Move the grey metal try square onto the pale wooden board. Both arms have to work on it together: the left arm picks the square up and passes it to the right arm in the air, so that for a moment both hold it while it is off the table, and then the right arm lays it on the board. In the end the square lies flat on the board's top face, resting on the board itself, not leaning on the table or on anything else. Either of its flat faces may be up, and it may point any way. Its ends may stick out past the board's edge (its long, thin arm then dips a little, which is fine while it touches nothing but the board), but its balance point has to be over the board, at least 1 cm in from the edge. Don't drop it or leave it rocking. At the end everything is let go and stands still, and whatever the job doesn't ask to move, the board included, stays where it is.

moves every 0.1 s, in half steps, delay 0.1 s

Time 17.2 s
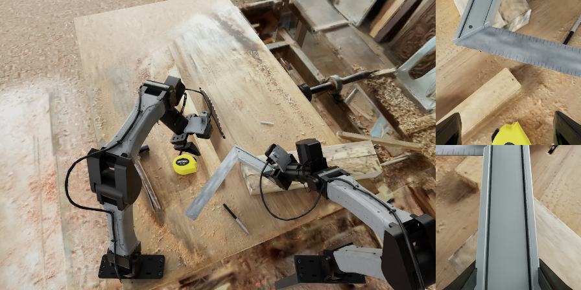C559 R542704344442569543558499581040 L487683359560579487472507404069

R586460502510534508490 L492520508498504508500
R588462504510534508490 L492520508498504508500
R586460504512534507490 L492520508498504508500
R584462502512534505490 L492522508498504508500
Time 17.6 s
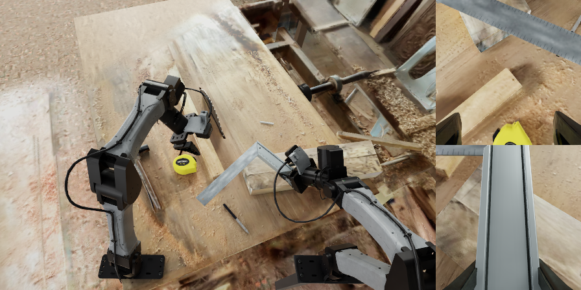C559 R557703343451569554573499568040 L487682359561579488471507405069

R584466500512534505490 L492524508498502508500
R586468500512532503490 L492524508498502508500
R586470500512532503490 L492524508498502508500
R584470498512530501490 L490524508496502508500
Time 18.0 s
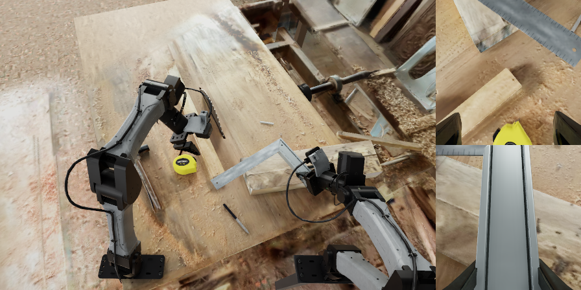C559 R572703342463568563586499552040 L487682359561579488471507405069

R582472498514528501490 L490524508496502508500
R582474498514528501490 L492524508498502508500
R580478496514526501490 L492524508498502508500
R578480496514524499490 L492524508498502508500
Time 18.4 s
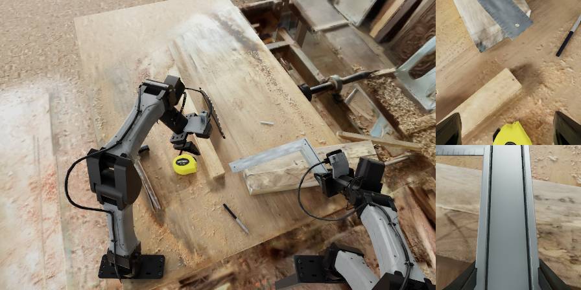C559 R587703341477569569595499532040 L487682359561579488471507405069

R576486496514522499490 L490524508496502508500
R576492498514522497490 L490524508496502508500
R558490503514516497490 L492524508498502508500
R540506502508506498490 L492524508498502508500
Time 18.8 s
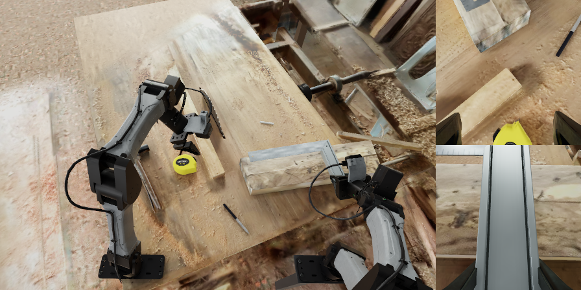C559 R601706340490568573599499515040 L487682359561579487471507405069

R530518505506498498490 L492524508498502508500
R520510505508494498490 L490524508498502508500
R508504506510492498490 L490524508496502508500
R500498510512492495490 L490524506496502508500
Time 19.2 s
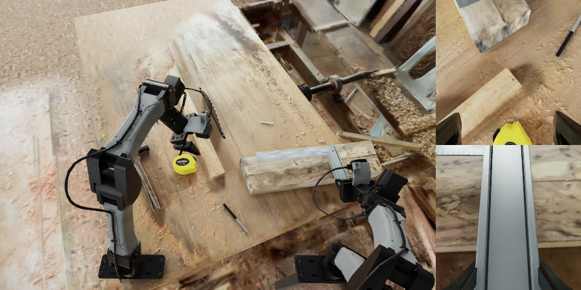C559 R606711339493570571599500510040 L487682359561579487471507405069

R498502510510492498490 L492524508498502508500
R498506508508494498490 L492524508498502508500
R498498508508494498490 L492524508498502508500
R498494510508494498490 L490524508496502508500
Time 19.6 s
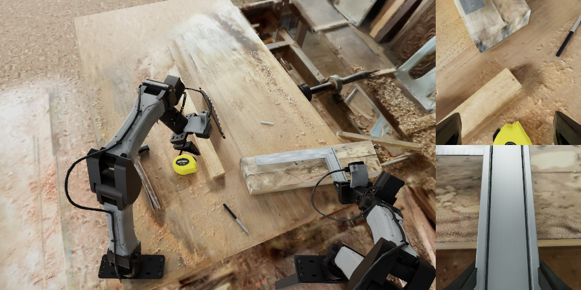C559 R606716339492570571599499512040 L487682359561579487471507405069

R501494512508496496490 L490524508496502508500
R502496510508496496490 L492524508498502508500
R502496508506496498490 L492524508498502508500
R500500506504496498490 L492524508498502508500
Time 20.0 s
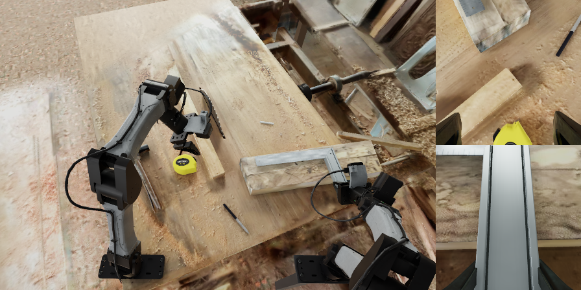C559 R607717339492570571599499512040 L487682359561579487471507405069

R500506504 L492522508498502508500
R498508502 L492524508498502508500
R498508498 L492524508498502508500
R498508496 L492524508498502508500
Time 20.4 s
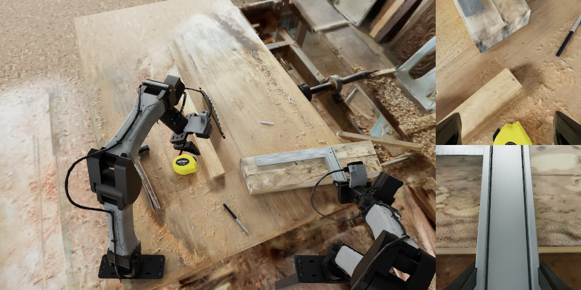C559 R607717341492569572599498513040 L487682359561579487471507405069

R498508496 L492524508498502508500
R498508494 L492524508498502508500
R498508494 L492520508498502506500
R498508494 L494512506
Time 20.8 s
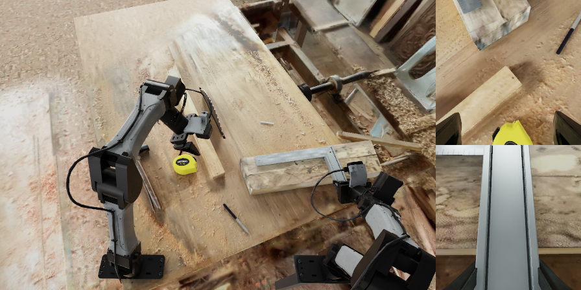C559 R607717341492568573599498513040 L487684360559579486470506405069

R498508494 L496504502
R498508494 L496500502
R498508494 L496500502
R498508494 L496498502
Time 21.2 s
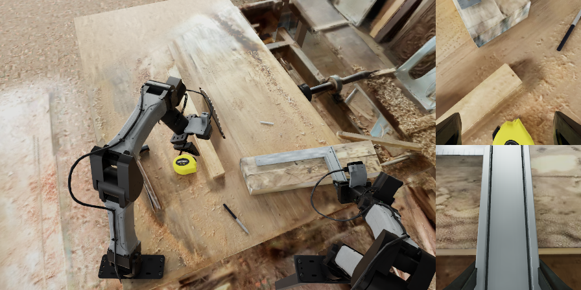C559 R607717341492568573599497513040 L486685360558580486469506405069

R498508494
R498508494
R498508494
R498508494
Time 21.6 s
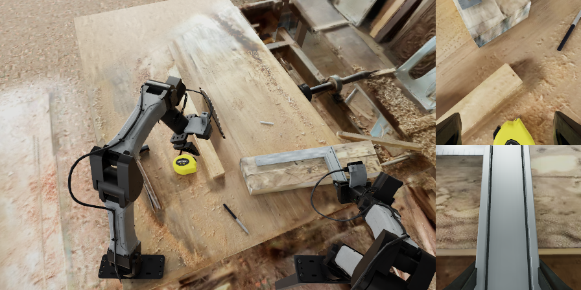C559 R607717341492568573599497513040 L486685360558580486469506405069

R498508494
R498508494
R498508494
R498508494
R498508494
R498506494498500500530
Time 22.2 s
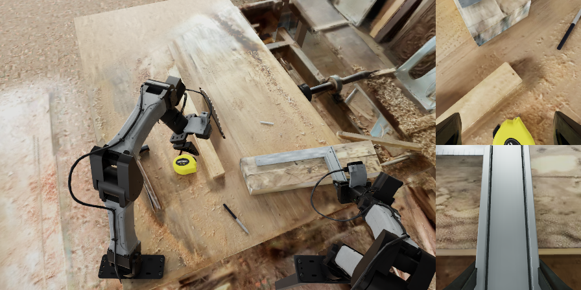C559 R607717341492568573599497513040 L486685360558580486470506405069

R498504494496500500530
R499496488498500500525
R503480488
R509452474504500496500
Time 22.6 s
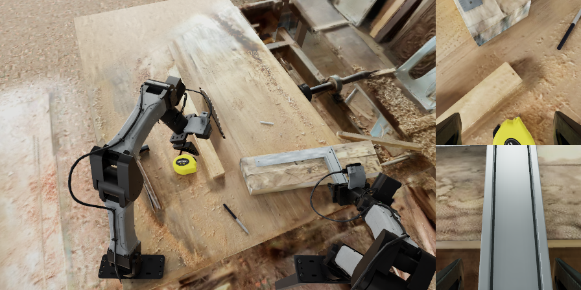C559 R606719339490571570599500514069 L486685360558580486470506405069

R514428463508498494500
R522400465514498489500
R527378475519494485500
R524400495519492483500
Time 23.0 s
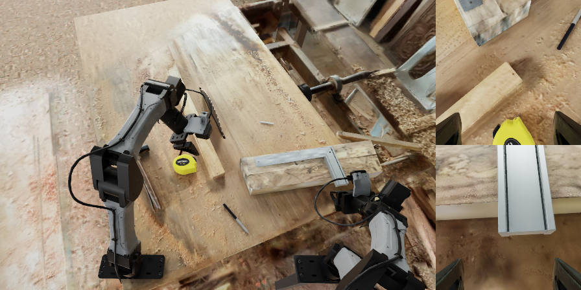C559 R605714329489574566599506511069 L486685360558580486470506405069

R519430511519492483500
R513456513513494487500
R512464509512496489500
R512464509510498492500
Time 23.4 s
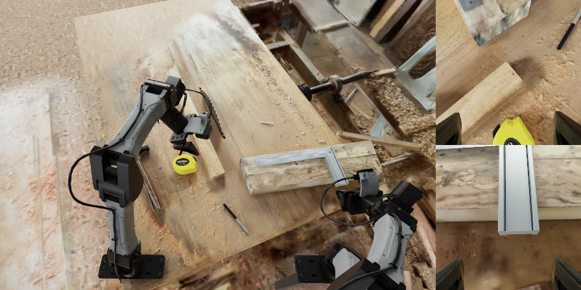C559 R606708328489572569599502513069 L486685360558580486470506405069

R512464509510498492500
R512464509510500492500
R514464509510500492500
R514464509510500492500
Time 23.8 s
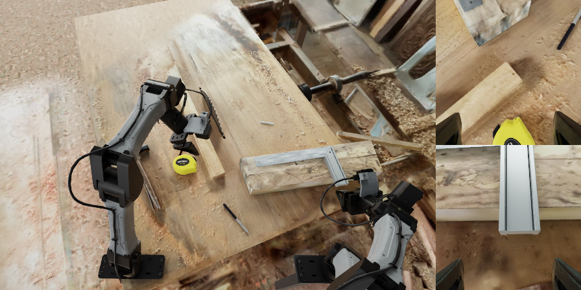C559 R606708328489572569599502514069 L486685360558580486470506405069

R514464509510500492500
R514464509510500492500
R515464511510500490500
R510470510510498492500
R508476508508500494500
R508476508508500494500
